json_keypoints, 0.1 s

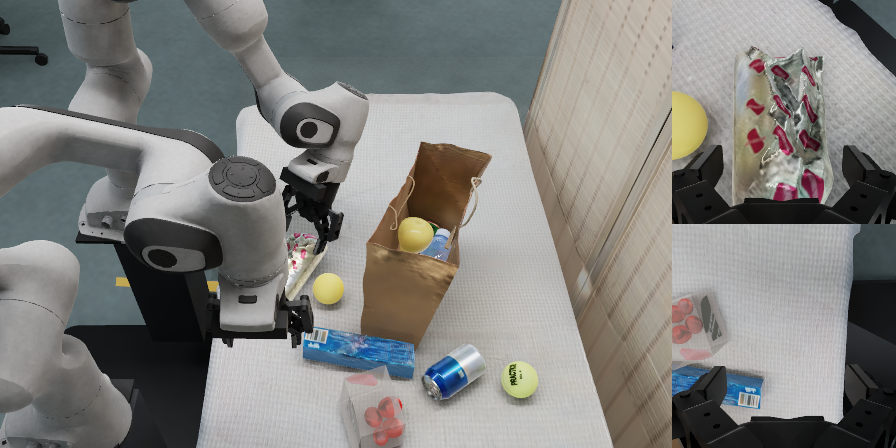R 329 -247 289, -2 -1 -100, -100 -1 2, 85. L 355 119 73, -32 -40 -86, -79 61 1, 85. Camera 444 -735 1108, -1 66 -75, 100 2 0
{"right": {"points": [331.5, -246.1, 409.2, 381.9, -246.4, 288.4, 277.0, -247.6, 290.2]}, "left": {"points": [393.1, 166.9, 176.4, 313.9, 151.4, 73.4, 396.6, 87.3, 72.6]}}

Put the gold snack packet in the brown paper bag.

{"left": {"points": [390.4, 166.2, 171.2, 312.5, 150.0, 67.3, 395.6, 86.7, 67.4]}}
